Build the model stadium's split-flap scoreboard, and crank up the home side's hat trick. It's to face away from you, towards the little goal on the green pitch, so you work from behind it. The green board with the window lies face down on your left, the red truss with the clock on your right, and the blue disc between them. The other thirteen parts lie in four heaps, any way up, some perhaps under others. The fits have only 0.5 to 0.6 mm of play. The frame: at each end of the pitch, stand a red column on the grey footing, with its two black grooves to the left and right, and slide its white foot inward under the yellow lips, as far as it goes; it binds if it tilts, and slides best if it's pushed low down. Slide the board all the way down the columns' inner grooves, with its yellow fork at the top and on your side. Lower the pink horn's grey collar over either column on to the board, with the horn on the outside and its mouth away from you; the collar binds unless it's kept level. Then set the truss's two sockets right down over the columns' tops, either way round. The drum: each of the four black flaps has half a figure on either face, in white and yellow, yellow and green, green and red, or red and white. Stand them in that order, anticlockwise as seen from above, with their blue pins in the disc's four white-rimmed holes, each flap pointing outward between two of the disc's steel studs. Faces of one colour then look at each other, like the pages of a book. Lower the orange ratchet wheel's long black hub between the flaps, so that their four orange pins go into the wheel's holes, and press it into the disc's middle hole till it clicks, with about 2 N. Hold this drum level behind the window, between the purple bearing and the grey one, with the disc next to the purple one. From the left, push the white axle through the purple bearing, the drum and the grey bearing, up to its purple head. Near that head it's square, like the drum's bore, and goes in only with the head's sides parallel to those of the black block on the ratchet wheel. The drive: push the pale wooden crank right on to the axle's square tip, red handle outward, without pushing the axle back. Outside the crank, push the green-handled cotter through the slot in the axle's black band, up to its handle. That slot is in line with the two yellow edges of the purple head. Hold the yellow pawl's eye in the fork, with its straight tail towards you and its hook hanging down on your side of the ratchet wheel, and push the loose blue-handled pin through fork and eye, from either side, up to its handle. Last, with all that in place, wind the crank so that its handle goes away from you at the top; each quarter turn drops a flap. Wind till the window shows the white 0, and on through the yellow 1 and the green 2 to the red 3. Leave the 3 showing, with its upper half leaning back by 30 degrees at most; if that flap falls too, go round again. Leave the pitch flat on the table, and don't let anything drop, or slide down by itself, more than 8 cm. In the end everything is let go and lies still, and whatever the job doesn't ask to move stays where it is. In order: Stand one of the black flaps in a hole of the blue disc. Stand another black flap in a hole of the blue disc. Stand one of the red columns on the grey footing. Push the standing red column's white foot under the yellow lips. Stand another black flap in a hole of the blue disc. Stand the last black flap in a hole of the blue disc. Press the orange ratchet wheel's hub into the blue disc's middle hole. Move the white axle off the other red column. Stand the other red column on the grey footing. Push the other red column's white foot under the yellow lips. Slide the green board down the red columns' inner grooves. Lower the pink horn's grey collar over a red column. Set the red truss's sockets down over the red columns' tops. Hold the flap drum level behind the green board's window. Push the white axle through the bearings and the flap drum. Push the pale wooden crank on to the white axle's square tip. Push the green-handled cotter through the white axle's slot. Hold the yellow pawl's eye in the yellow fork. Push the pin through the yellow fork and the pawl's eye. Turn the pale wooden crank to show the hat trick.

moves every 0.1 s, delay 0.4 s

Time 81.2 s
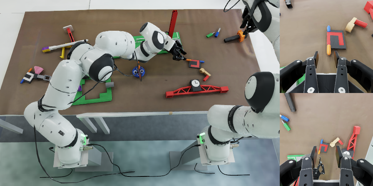C566 R625697424500600500509500400040e602631306 L569767433577563490486500401040e445676362

L525512486500504500500
L525512486500504500500
L525511486500503499500
L525511486500503499500
L522509487500503499500
L519506489500503499500
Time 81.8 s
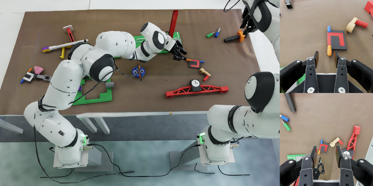C566 R625697424500600500509500400040e602631306 L570767433577563490486501401040e446676363

L513501491500503499500
L507496492501503499500
L502492492500503499500
L497488492500503499500
L496487492500503500500
L495487492
L496489493
L496492493
L496495493
L495496493
L495497493
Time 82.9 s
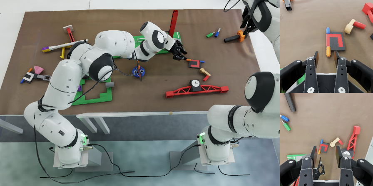C566 R625697424500600500509500400040e602631306 L570765432577562488485500401040e445676363

L496497493
L496498495
L497500497
L498501499
L499502501
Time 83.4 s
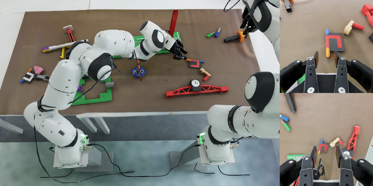C566 R625697424500600500509500400040e602631306 L569764432577562488484501401040e445674362

L499502503
L500502503
L500502503
L500502503
L500502503
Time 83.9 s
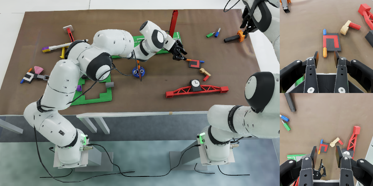C566 R625697424500600500509500400040e602631306 L569763430577563487483501401040e444672362

L500502503
L501502502
L501502501
L501502501
L501502501
L501501501
L501501501
L501501501
L502500501
L502500501
L502499502
L502499502
L503502502
L505504502
L509509502
L513513501499499500500
L512511501
L514511501
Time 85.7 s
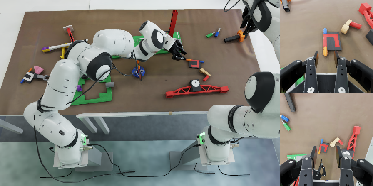C566 R625697424500600500509500400040e602631306 L568764430576563487483501401040e444673362

L515510498
L517509496
L518509494
L520510492
L522512492
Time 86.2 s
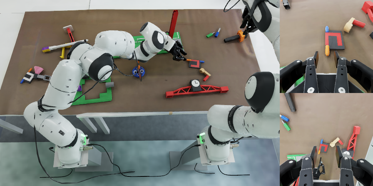C566 R625697424500600500509500400040e602631306 L569767432577563488484500401040e445676363

L523512491
L523513490
L523513490
L523513489
L522513489
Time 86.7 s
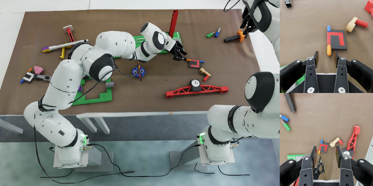C566 R625697424500600500509500400040e602631306 L570768433577563489486500401040e446677363

L522512488
L522512488
L522512488
L522512488
L522512488500503499500
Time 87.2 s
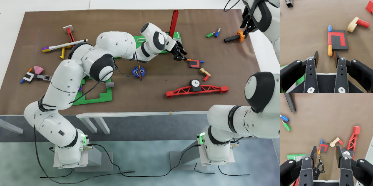C566 R625697424500600500509500400040e602631306 L570768433577563490487500401040e446677363

L521512488500503499500
L518510490
L515507491
L509502493500502499500
L503497495
L498493494
L493488494499503499500
L492487493499503499500
L491486492499503499500
L492487493
L492488494
L492490494
L492492494
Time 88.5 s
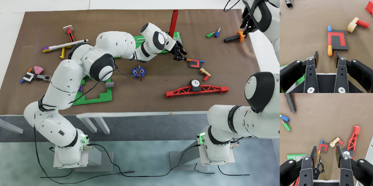C566 R625697424500600500509500400040e602631306 L570768433577563489487499401040e446677363

L492492494
L493493494
L495495495
L497498495
L500500497
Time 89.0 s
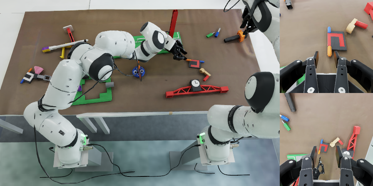C566 R625697424500600500509500400040e602631306 L570766433577563489486500401040e445676363

L501501498
L502501501
L502501502
L502501502
L502501502
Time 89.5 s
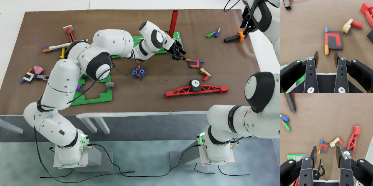C566 R625697424500600500509500400040e602631306 L568764431577563488484500401040e443673363

L502501502
L502501502
L502501502
L502501502
L502501502
L502501502
L502501502
L502501502
L502501502
L502501502
L502501502
L502501501
L502501501
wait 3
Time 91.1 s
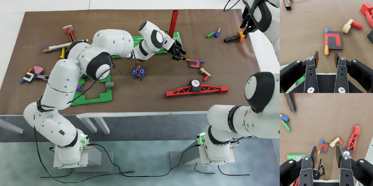C566 R625697424500600500509500400040e602631306 L568764431577563488485499401040e444673363

hold
hold
hold
hold
L501502500500500501492
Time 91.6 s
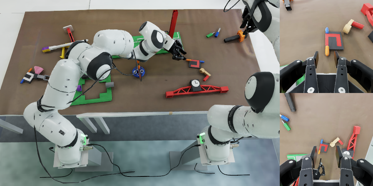C566 R625697424500600500509500400040e602631306 L568765432577562488485500401040e444674363

L503504499500500501492
L507509499500500501492
L511513499
L509512500
L510512500
L511510497
L513509495
L514509493
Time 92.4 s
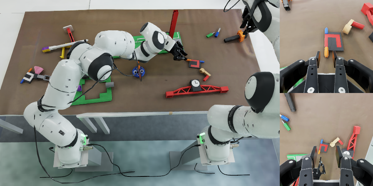C566 R625697424500600500509500400040e602631306 L570766431577562488485500401032e445675363

L516510491
L518510489
L518509488
L519510487499503501500
L519510487499504501500
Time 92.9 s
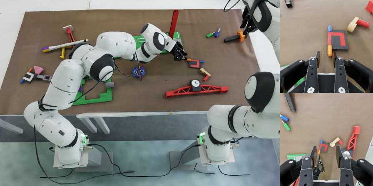C566 R625697424500600500509500400040e602631306 L571769433577563490487500401032e446678364

L519510486499504501500
L519510486499504500500
L519509486499505500500
L519509486499505500500
L519509485499505500500
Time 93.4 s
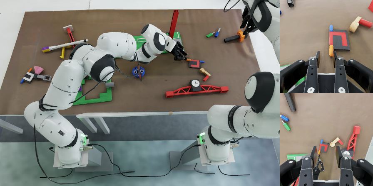C566 R625697424500600500509500400040e602631306 L571769434577563492489501401032e446678363

L519509485499505500500
L519509485499505500500
L519509485499505500500
L515507488499504500500
L512506491499503500500
L506501492500503500500
L500496494
L495491493499503500500
L491487492499504500500
L490485491499504500500
L489484491499505500500
L489485491499504500500
L489487491499504501500
L489490492499503501500
L489492492500503501500
L489493492500503501500
L489493492499503501500
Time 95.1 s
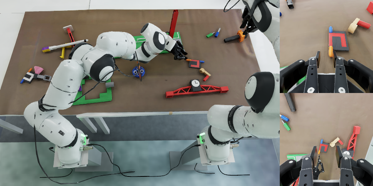C566 R625697424500600500509500400040e602631306 L571767434578562491488500401032e446678363

L490494492
L491497494
L494500495
L498503497
L501503498
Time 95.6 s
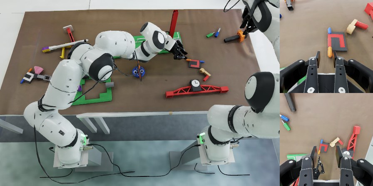C566 R625697424500600500509500400040e602631306 L570765433578562489486500401032e445676363

L502503501
L502502502
L502501503
L502501503
L502501503
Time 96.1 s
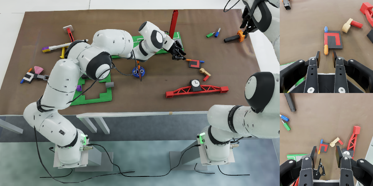C566 R625697424500600500509500400040e602631306 L567765431577563487484499401032e443673363

L502501503
L502501503
L502501503
L502501503
L502501503
L502501503
L502501503
L502502502
L501502501
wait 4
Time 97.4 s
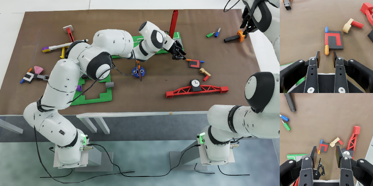C566 R625697424500600500509500400040e602631306 L568765432577563488484500401032e444674363

L503501499
L505503498
L509507497
L512510497
L511510498
L512510499
L511509498
L513508496500500501500
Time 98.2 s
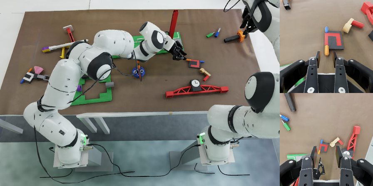C566 R625697424500600500509500400040e602631306 L569766431577563488484500401032e444675363

L514508494
L516508492
L518508490
L518507488
L519507487
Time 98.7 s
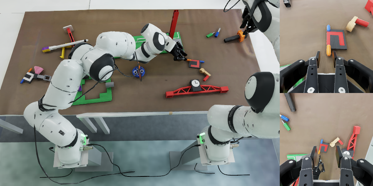C566 R625697424500600500509500400040e602631306 L570769433577563489486500401032e446678364

L519506486499503499500
L519506486499504499500
L519506485499504499500
L519506485499504499500
L519506485499504499500
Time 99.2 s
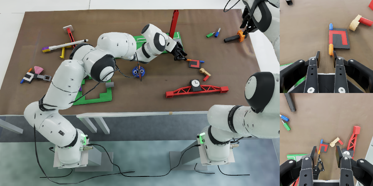C566 R625697424500600500509500400040e602631306 L571770434576564491488500401032e446679364

L519506485499504499500
L519506485499504499500
L519506485499504499500
L519506485499504499500
L515505488500503499500
L512503490
L506499492
L499494493500502500500
L495489493500503499500
L491484492500503499500
L490482491499504499500
L489481490499504499500
L489484490499504499500
L489488491500503499500
L490491491
L490492491
L490493491
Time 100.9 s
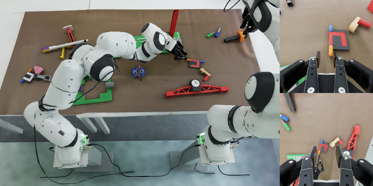C566 R625697424500600500509500400040e602631306 L571768434576564491488500401032e446678363

L490493491
L491494491
L493496492
L496499493
L499501496
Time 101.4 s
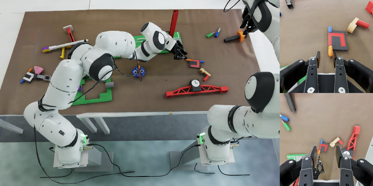C566 R625697424500600500509500400040e602631306 L570766433577564490487501401032e445677363

L501502498
L502502501
L502501502
L503501502
L503501502
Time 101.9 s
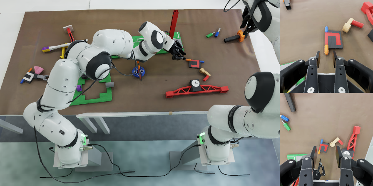C566 R625697424500600500509500400040e602631306 L567765431576563489485500401032e443673363

L503501502
L503501502
L503501502
L503501502
L503501502
L503501502
L502501502
L502502502
L502502501
L502501501
L501501500
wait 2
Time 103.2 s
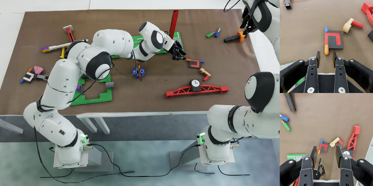C566 R625697424500600500509500400040e602631306 L568765431577563489485500401032e443673363

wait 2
L501501500500500501508
L503503499499500501508
L508507498499501501508
L511511498
L510511500
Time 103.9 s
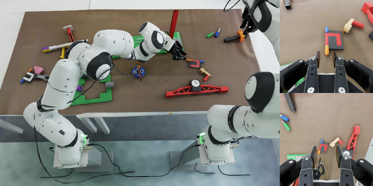C566 R625697424500600500509500400040e602631306 L568765431577563489485500401032e444674363

L510511501
L510510499
L512510497
L513510495
L515510493
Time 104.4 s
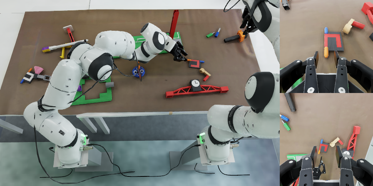C566 R625697424500600500509500400040e602631306 L570767431577562488485500401040e445676363

L517511492
L517510491
L517509489
L518509488
L518509488
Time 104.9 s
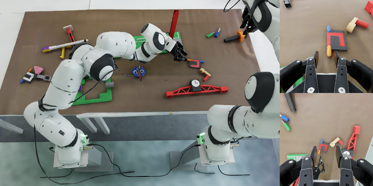C566 R625697424500600500509500400040e602631306 L571769433577562489486499401040e446678364

L518509488
L518509488
L518509488
L518509488
L518509488
L518509488
L518509488
R495505502500499501500 L514507490
R490510505500499503500 L510505492500502501500
R477521512499498507500 L503501494
R466531519498498512500 L496497496500501501500
R453544528496497516500 L487490496
R446553535495496519500 L479483495
R442559540494495520476 L472472491500500501500
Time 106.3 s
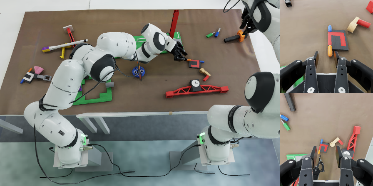C566 R624698424499600500509500400040e602631307 L571769433577563489487499401040e446679364

R441561542494495521476 L466462486
R440560542495495521461 L457455480496498502500
R440558543495495521476 L450452475493495504500
R439556543495495521484 L435455474487489508500
R438555544496495522495 L424460474482484512500
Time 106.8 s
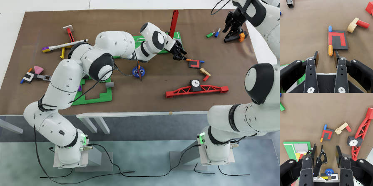C566 R607713431479598496513499401031e603631316 L569766434577562490487499401040e444676363

R438556545496495522500 L411466476476478515500
R438557546496495522500 L401471478473474518500
R438558546496495522500 L396475479472471519500
R437558547496496522500 L394477479472469520500
R441554544497496520500 L394478478473468520500
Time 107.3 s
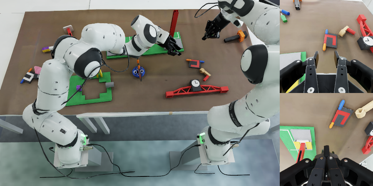C566 R585735441454588489519498402000e606635336 L555750430576564490498487401040e435659357

R446550542497496519500 L396478478474467519500
R457539535498497515500 L397478478475466519500
R466529529499498512500 L398478478476465518500
R477516520499498508500 L398478477477464518500
R484507514499498506500 L399478477477464518500
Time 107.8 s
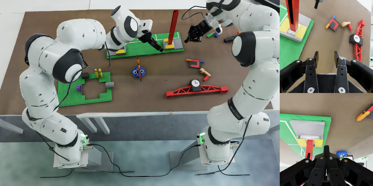C566 R565754452434573483523499403000e607646358 L524740428567574492538457418040e422642342

R488501510499499504500 L400479477478463517500
R489499507499499504500 L401479478480462517500
R490500505499499504500 L402479478481461517500
R490501503498498503500 L403480478482460517500
R491503503499498503500 L405479478484459516500
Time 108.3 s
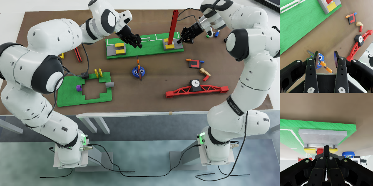C566 R557764459428567482525500403000e607655370 L491731425555583494574447459040e410633327

R493504503 L405480478485459516500
R496504503 L406480478486459516500
R499502501 L406481477487458516500
L407481478488457516500
R502498499 L408481478489457516500
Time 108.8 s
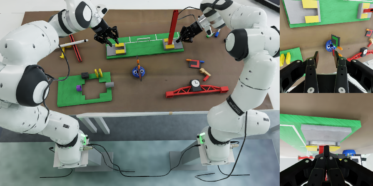C566 R555763460426565481526500403000e607656371 L459722422543590496590458512040e402630312

R502497499 L409481478490457515500
R502498498 L409480479491456515500
R502498498 L409479480492456515500
R502498498 L410478481493455515500
R501498498 L411477482494455515500
